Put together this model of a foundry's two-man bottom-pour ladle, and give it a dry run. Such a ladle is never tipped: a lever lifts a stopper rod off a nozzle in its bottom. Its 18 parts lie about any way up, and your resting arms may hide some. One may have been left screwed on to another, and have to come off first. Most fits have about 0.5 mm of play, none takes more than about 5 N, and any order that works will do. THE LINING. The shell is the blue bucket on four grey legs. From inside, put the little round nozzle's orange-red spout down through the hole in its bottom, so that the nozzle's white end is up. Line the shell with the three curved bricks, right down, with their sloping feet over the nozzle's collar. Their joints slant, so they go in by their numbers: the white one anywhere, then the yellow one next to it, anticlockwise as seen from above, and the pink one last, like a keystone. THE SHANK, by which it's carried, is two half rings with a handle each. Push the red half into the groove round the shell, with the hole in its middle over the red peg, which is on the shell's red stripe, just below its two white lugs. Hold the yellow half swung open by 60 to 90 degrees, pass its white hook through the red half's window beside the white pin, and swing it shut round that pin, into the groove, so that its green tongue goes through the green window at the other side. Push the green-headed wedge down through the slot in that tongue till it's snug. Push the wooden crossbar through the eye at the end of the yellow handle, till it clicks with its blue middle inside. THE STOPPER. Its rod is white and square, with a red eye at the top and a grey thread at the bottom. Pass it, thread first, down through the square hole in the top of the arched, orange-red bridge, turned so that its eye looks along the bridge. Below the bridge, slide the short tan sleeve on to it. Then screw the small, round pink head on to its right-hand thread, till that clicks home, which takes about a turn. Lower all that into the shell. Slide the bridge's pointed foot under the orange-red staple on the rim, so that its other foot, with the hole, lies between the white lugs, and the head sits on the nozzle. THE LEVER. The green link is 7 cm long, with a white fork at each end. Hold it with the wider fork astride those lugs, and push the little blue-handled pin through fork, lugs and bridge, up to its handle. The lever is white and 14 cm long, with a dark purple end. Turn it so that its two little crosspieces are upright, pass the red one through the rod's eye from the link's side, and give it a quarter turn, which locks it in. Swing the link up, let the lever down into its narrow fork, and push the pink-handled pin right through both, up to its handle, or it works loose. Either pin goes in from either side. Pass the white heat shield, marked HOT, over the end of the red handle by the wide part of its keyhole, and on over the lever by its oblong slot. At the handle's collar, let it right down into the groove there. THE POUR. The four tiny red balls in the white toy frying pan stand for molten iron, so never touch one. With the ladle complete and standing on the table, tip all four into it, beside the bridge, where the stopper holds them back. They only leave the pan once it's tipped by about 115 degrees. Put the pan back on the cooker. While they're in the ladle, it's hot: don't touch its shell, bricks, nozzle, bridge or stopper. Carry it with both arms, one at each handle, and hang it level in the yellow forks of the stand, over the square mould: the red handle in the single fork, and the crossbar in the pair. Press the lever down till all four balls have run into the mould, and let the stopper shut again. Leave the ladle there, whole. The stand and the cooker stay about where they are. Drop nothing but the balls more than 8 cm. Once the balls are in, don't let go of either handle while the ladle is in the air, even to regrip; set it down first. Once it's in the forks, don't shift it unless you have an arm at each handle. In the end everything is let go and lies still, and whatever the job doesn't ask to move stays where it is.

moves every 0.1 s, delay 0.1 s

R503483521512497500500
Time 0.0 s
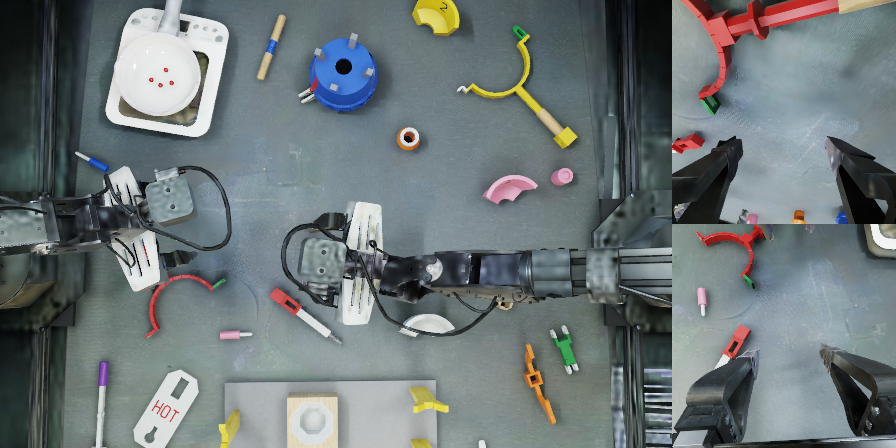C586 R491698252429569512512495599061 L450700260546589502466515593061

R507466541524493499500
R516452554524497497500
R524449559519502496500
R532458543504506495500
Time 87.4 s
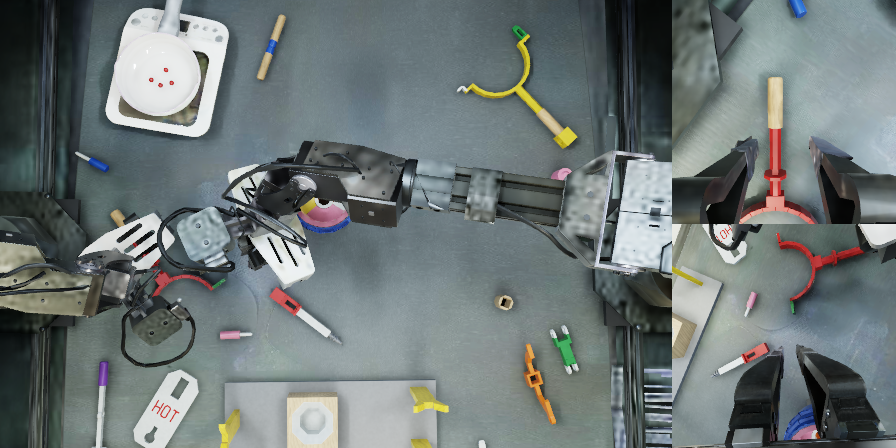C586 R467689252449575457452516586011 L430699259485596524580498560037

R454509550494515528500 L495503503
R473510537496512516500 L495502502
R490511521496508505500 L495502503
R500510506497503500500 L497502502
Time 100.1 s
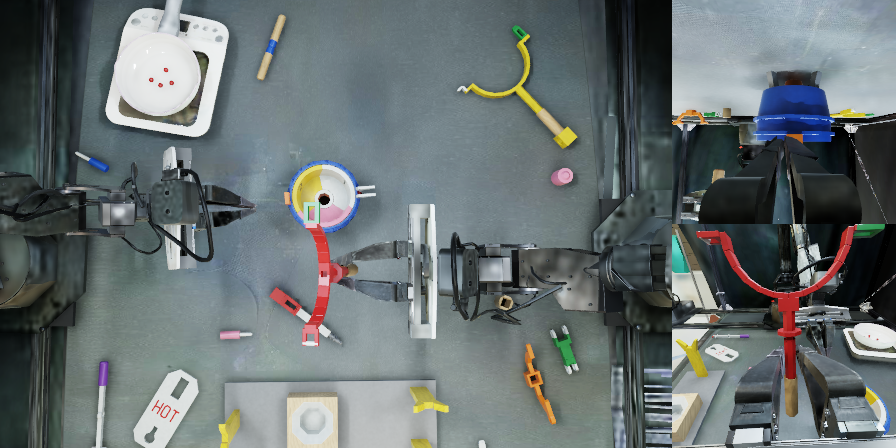C586 R499665247400499499499498600010 L475694269587550506493501600000

L521511507
L522510505
R521491505501501499491 L517505502
R541480510501503499491 L511501500
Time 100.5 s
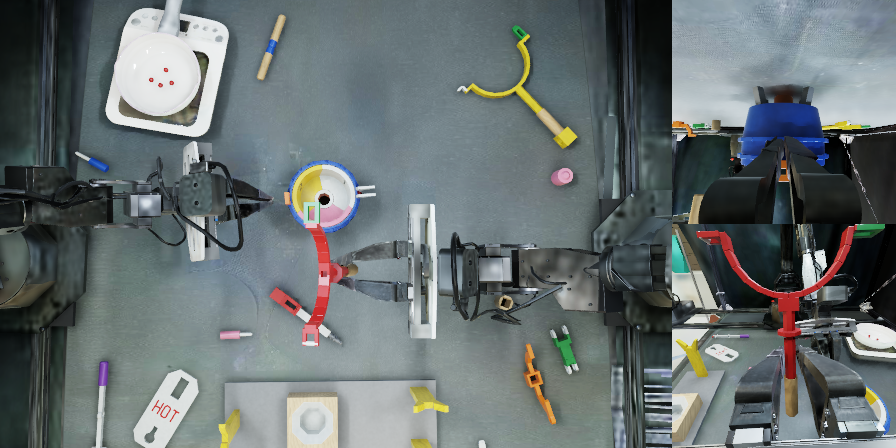C586 R501664247400500499499498600010 L480699271586551507491501600000

R557492522503506489491 L506499500
R562511534505510480491 L505499500
R559536539506511469491 L504498499
R556551538505510462491 L504498499
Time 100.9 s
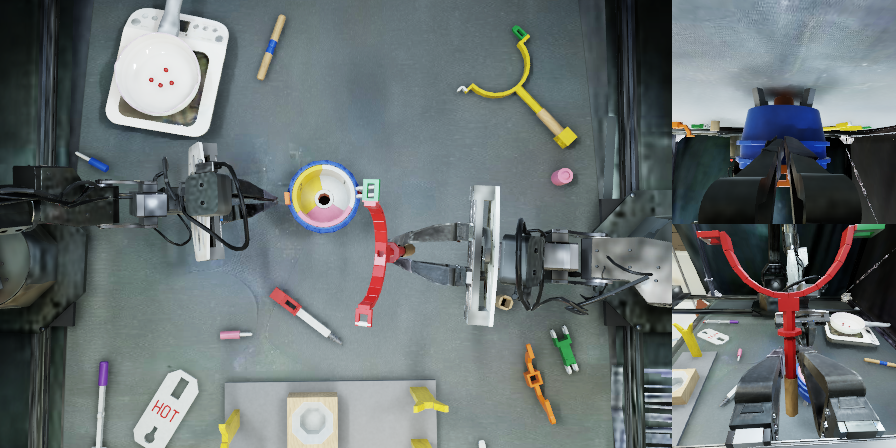C586 R517662255401513507506491599011 L481699271586551507491501600000

R554559532503506457491 L504498499
R554561526502503454491 L502499500
R551554521499499452491
R546544517496498452491
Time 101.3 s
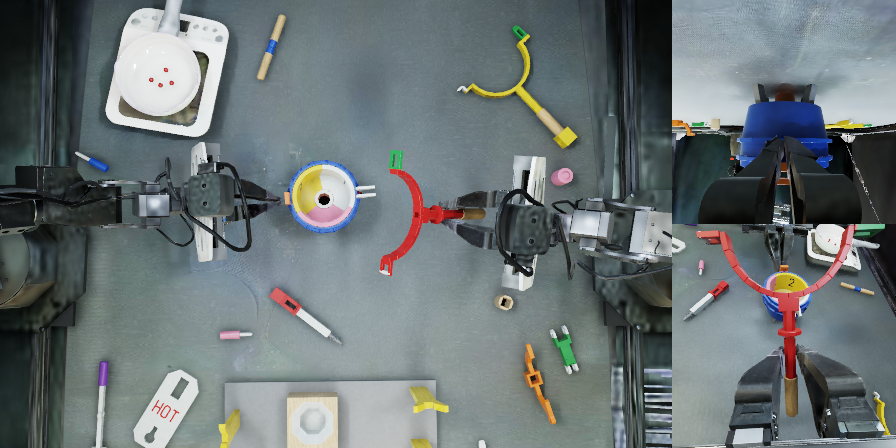C586 R536680267420558516505481598011 L482698271586550507491501600000

R526534514488497455491
R509531513484497455491
R482528515486498468491
R464527515490500479491
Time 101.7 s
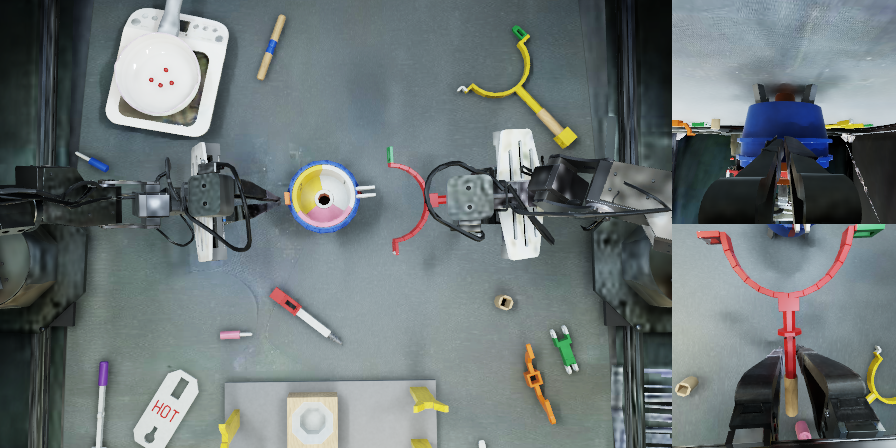C586 R543694273466594503492494599011 L482698271586550507491501600000

R460519510494500490491
R465510504497500495491
R479504500
R491501498
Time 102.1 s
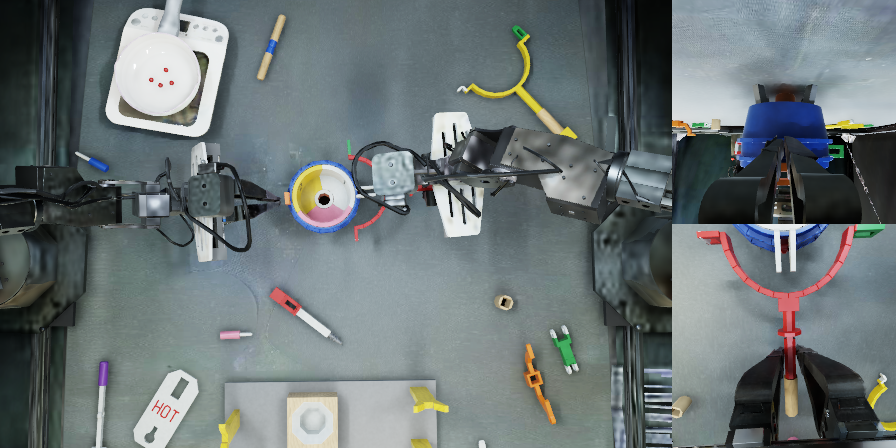C586 R531699276475597499491499600011 L482698271586550507491501600000

R497500498
R499499498
R499500498
R499499498
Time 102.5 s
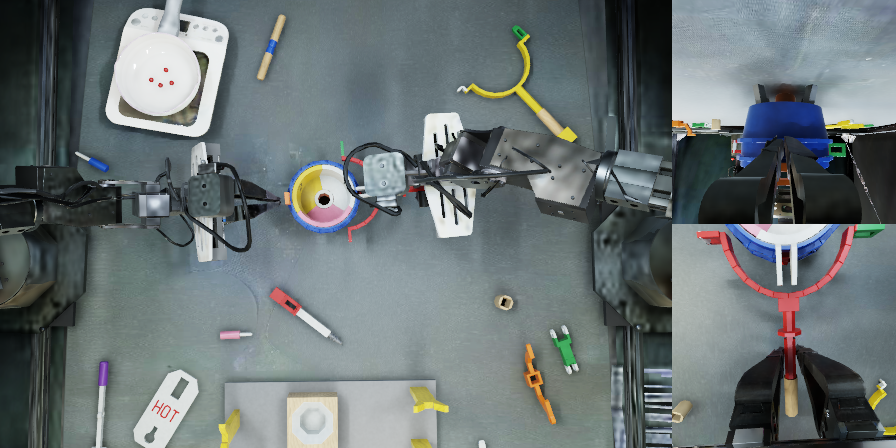C586 R530699276475597499491499600011 L482698271586550507492501600000

R499499498
hold
hold
hold
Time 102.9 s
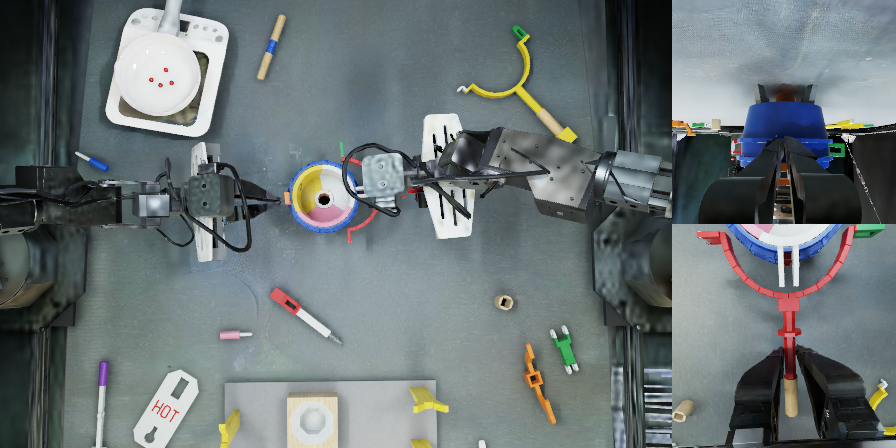C586 R530699276475597499492499600011 L482698271586550507492501600000

hold
R496506500499500508491
R493512499499500515491
R493514500498501517491
R494512502498502516491
R495507502499502510491
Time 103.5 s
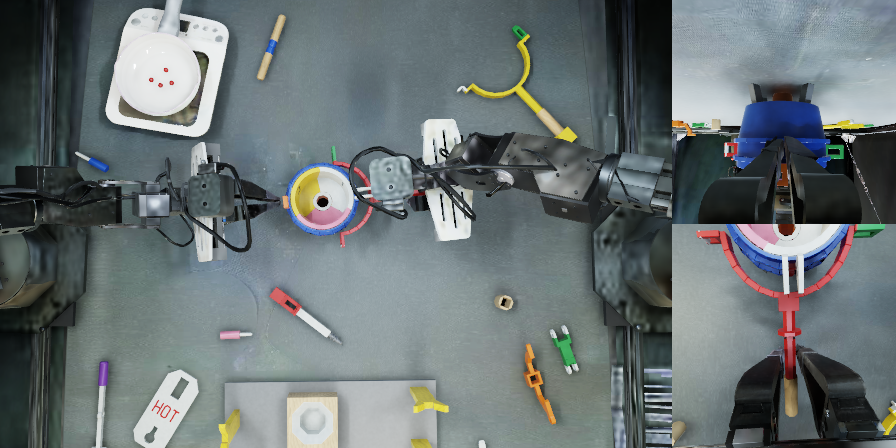C586 R526703275458591496489499599011 L482698271586550507492501600000

R496504501499503504491
R499504501
R500505500
R499504501
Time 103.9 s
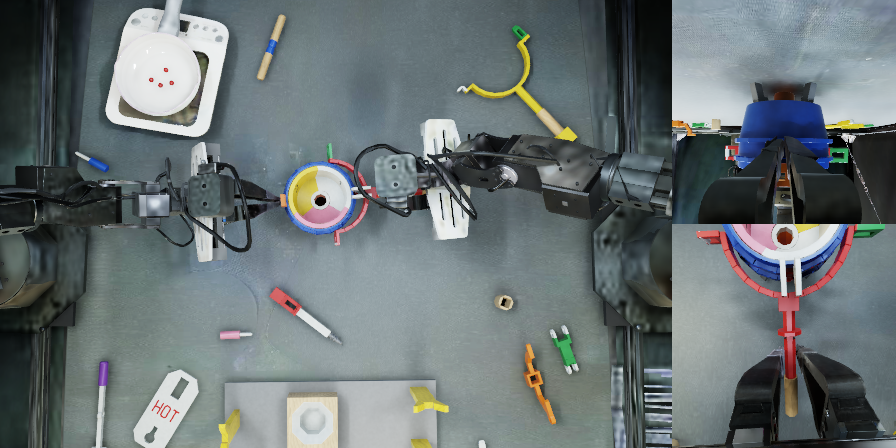C586 R525704275454589496491500600011 L482698271586550507492501600000

R498503501
R497502501
R497502501
R497502501
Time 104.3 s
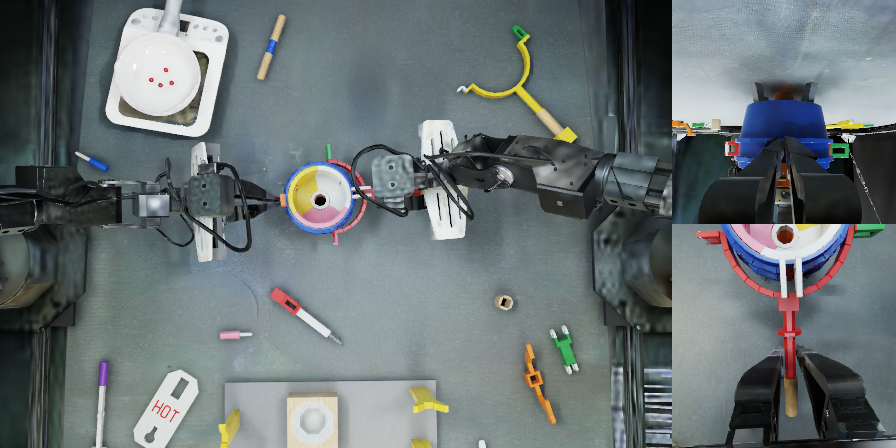C586 R524705275455589496491500600011 L482698271586550507492501600000

R496502501
R498502500
hold
hold
